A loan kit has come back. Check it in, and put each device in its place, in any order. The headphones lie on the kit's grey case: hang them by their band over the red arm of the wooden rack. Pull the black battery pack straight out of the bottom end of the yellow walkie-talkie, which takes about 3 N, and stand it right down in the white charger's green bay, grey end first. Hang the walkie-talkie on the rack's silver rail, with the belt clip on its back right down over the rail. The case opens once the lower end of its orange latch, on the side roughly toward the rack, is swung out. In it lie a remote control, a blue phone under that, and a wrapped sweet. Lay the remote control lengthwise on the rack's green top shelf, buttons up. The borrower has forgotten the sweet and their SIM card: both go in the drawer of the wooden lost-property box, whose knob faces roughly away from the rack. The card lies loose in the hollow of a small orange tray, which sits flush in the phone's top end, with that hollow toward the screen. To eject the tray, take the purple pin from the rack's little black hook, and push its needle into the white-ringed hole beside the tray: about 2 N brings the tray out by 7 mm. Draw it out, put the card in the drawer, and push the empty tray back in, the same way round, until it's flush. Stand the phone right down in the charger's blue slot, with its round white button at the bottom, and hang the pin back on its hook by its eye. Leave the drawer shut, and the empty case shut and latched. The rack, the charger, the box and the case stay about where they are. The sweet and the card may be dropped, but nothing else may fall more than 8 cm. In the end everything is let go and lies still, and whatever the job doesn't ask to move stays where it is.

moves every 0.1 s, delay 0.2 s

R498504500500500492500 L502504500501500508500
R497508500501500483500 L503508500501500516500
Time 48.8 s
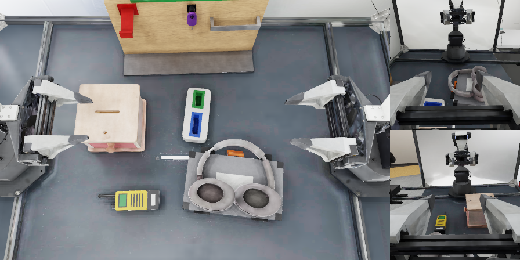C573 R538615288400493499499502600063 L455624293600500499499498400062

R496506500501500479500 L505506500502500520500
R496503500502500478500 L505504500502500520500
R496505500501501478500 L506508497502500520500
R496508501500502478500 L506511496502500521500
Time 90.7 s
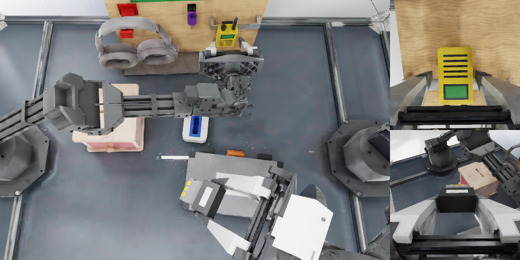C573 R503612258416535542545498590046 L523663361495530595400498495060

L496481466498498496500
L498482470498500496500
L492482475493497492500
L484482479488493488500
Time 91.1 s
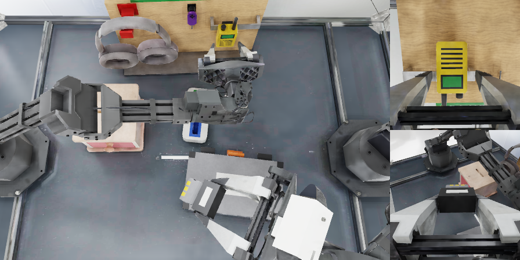C573 R503612258416535542545498590046 L523660352494531595400500493060

L478479481486491485500
L477480480485491484500
L479481478484491484500
L478483479484491485500
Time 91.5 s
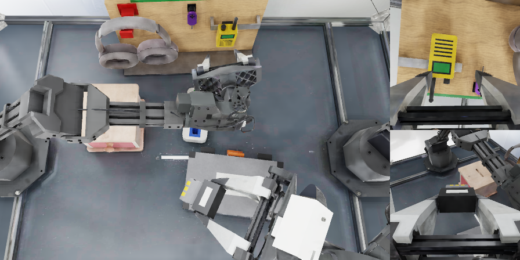C573 R503612258416535542545498590046 L517656345492546588403515483060

L478483480484491485500
L478484479484491485500
L478484479484491484500
L479485479484492484500
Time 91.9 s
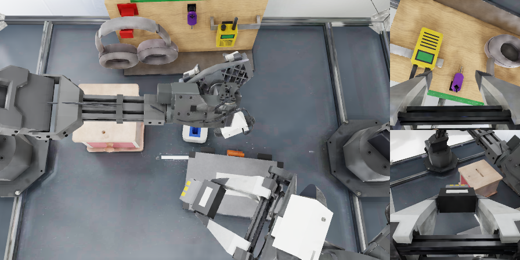C573 R503612258416535542545498590046 L508651337493565576411530466060

L480485479484492484500
L479486479484492485500
L479487479484492485500
L479487479483492485500
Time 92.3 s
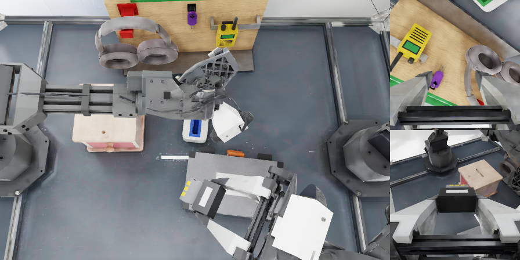C573 R503612258416535542545498590046 L502646330499577564421538452060

L480487479483491484500
L480488479484491484500
L480489480484491485500
L480490480483492485500
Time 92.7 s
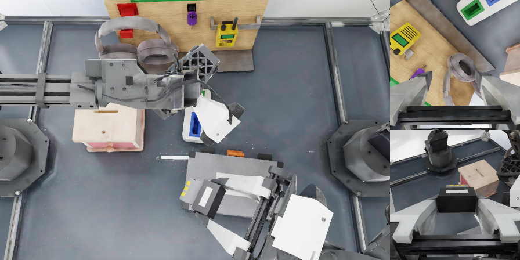C573 R503612258416535542545498590046 L495642322509587549435542437060

L479490480483491485500
L480490481483491485500
L480491482483491485500
L480490484484490485500
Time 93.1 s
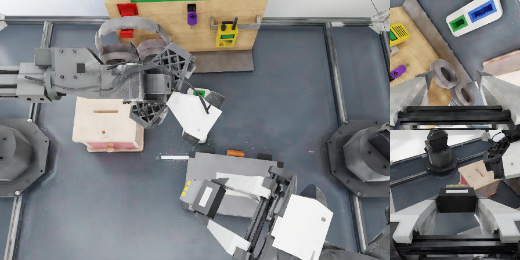C573 R503612258416535542545498590046 L487637313524592532452540422060

R500510512498497497490 L483493486486491487500
R501518524496495495490 L486495488487492489500
R502525534495494493490 L488496489488493490500
R502517528496497495490 L493500495492495494500
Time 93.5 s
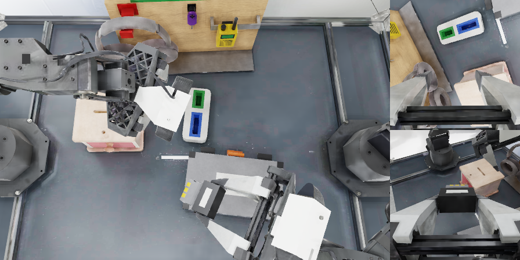C573 R503615260416538538541498591046 L481633308536591521464535413060

R502517526496496494490 L493500494492495494500
R503521527495494493490 L491500493491494493500
R503525534494494492490 L490498491489493492500
R503517525495497495490 L494500494492496495500
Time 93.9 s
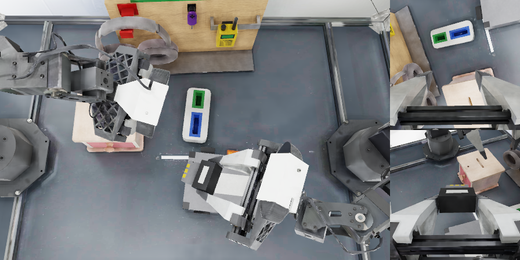C573 R503622269417546531535499594046 L477631304544588515473529408060

R503518523495496495490 L494501493492496494500
R504522524495494494490 L492500492491494493500
R503526534493494493490 L490498490489493492500
R503518525494497495490 L495501493492496495500
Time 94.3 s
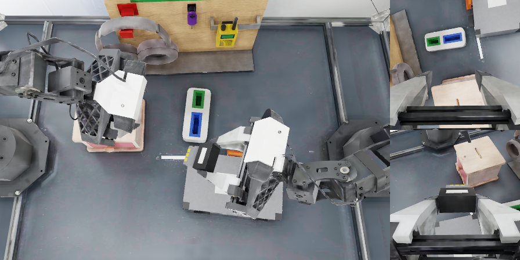C573 R503629278419553524529501596046 L473629301552585509480522405060

R503517523494497495490 L499503495495498497500
R503522523493495494490 L500505496496498498500
R503525531492495493490 L500504496496498498500
R503517524493498496490 L501505497497498499500
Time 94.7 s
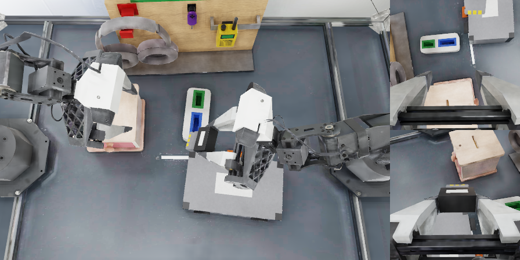C573 R503637289423562515521503598046 L470627298558581506486517402060

R502519522492498496490 L501505497497499499500
R502524522492496494490 L501506496497499499500
R502529532491496492490 L500505496497498499500
R502529535489497493490 L500505495496498499500
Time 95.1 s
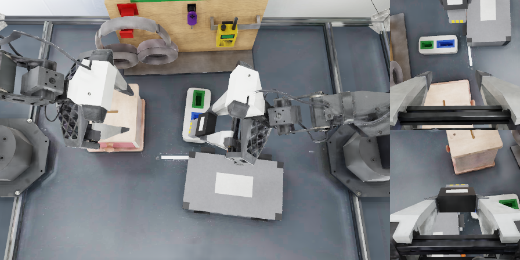C573 R504643298427568507514504599046 L469626298560580505489514402060

R502528534488498493490 L500505495496499499500
R500524533489498494490 L501505495496499499500
R499523533490497494490 L501505495496498498500
R499522534490496494490 L501505494496498498500
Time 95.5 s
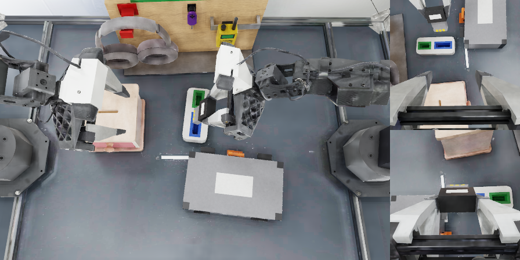C573 R505653308434575498509510599046 L468626296563578503490512401060

R499522535491496494490 L501505495496499499500
R499521535491497494490 L500505495496499499500
R499522534492496494490 L500505495496498499500
R499521532492496494490 L501505495497498499500
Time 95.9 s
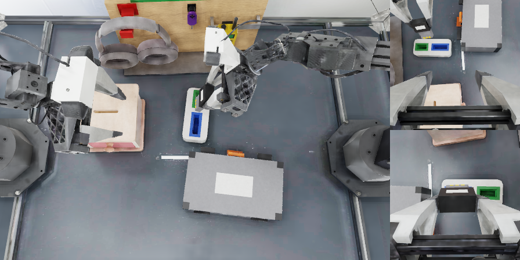C573 R506663321443581486502518598046 L467625295566575501493508401060

R498512522495498497490 L502506496
R498512515496499499490 L502506496498499500500
R496513512497499500490 L502506497497499499500
R497515511497499500490 L502506497497499499500
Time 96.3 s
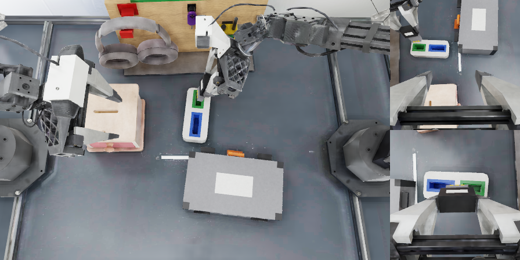C573 R506669328449584481500522597046 L466624293568574501495505400060

R498511511 L502507497
R497508507 L502507496497499500500
R496507504 L503507496
R496507503 L503506496498499500500
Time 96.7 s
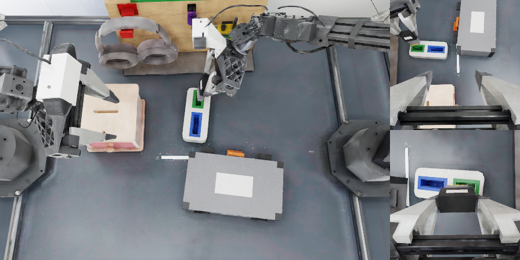C573 R506675331452585478498524597046 L465624293570572500496503400060

R497506503 L503506497
R498507502 L504506497498500501500
R500508501 L504507498498500501500
R500507501 L504507498
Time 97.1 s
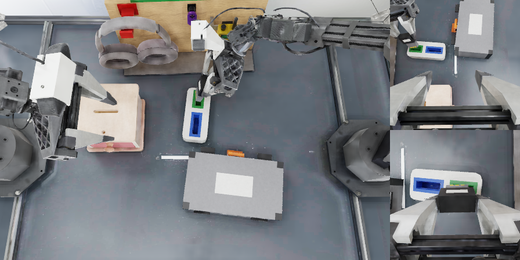C573 R505678331451584478497523597046 L464623292571570499497501400060

R501505501 L504507498
R501502501498502501490 L504508499
R500501501498502501490 L505509499
L505508499
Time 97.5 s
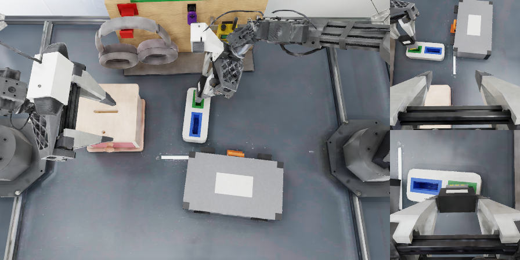C573 R505679331450584478497523597046 L464623292571570499497501400060

L505508499
L505508499
L505508499
L503506500
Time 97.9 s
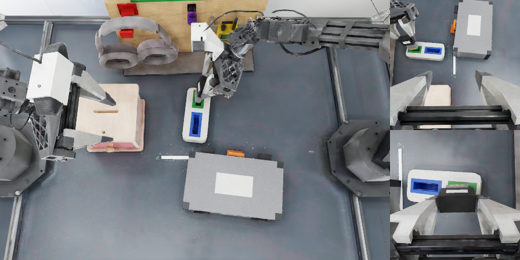C573 R505679332450584478499525597046 L464624291571570499497501400060

L502503500
hold
hold
hold
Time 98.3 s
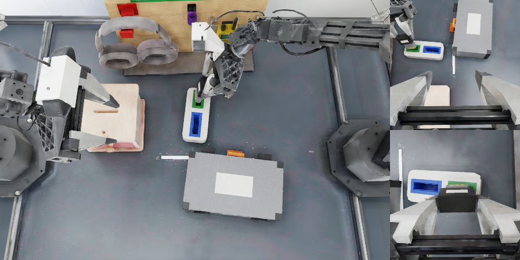C573 R505679332450583478499525597046 L465625291570571498497500400060

hold
R502501499
R503503498499500499490
R502503498
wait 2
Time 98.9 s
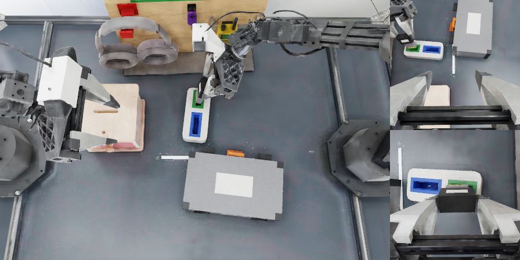C573 R506680331450584477499526597046 L465625291570571498497500400060

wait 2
R501501499
R501502499
R500505499
R500507499
R502506499
R504504498
R502502499500500498490
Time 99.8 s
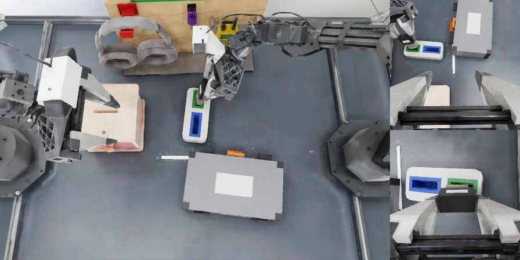C573 R506682331451584477499526596046 L465625291570571498497500400060

R500501500500500495490
R498501500500500492490
R496502500500499492490
R494500500500498494490
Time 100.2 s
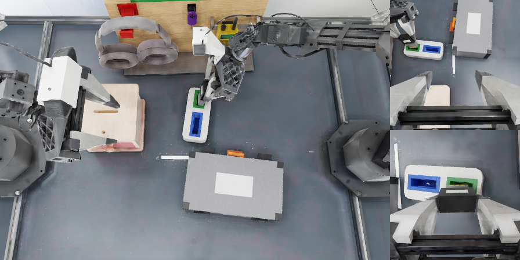C573 R507684331455586477503527596046 L465625291570571498497500400060

R495500501500498495490
R495498503502499496490
R496498504503499497490
R495499503506499495490
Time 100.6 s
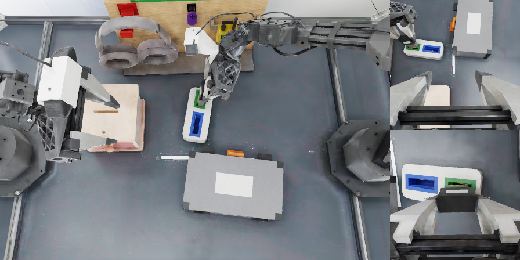C573 R507684331461589476504528596046 L465625291570571498497500400060

R495499501508500492490
R494500500510500491490
R494499500511500491490
R493500499512499490490
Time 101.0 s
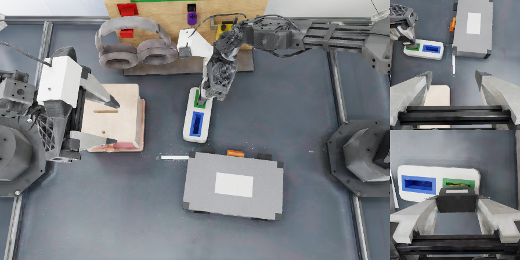C573 R506685332469593483509521597046 L465625291570571498497500400060

R493502498513499490490
R493501498513498490490
R492500498513498491490
R493498499509498494490
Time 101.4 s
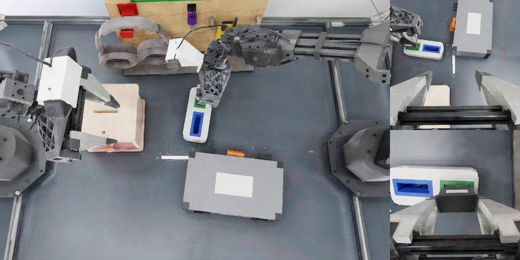C573 R505687331481598495512507599046 L465625291570571498497500400060

R494497500505498498490
R495496501
R495496501
R495496500
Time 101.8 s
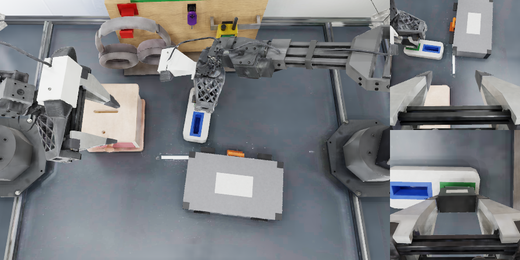C573 R505688330487599501511500599046 L465625291570571498497500400060

R495496500
R495496500
R496496500
R497497500
